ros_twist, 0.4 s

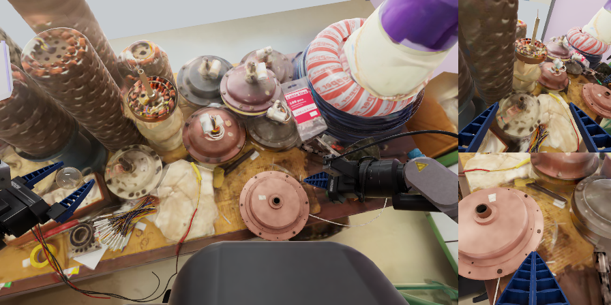R 349 -221 88, 18 68 -71, 97 -26 0, 0. L 306 336 275, 76 -52 -39, -46 -86 23, 101. Camera 136 5 808, 38 0 -92, 0 -100 0

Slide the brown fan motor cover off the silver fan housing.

right_twist: {linear: {x: 0.000, y: 0.000, z: 0.000}, angular: {x: 0.00, y: 0.00, z: 0.00}}
right_gripper: {position: 0.000}
left_twist: {linear: {x: 0.077, y: -0.197, z: -0.041}, angular: {x: -0.71, y: 0.05, z: -0.16}}
left_gripper: {position: 0.101}
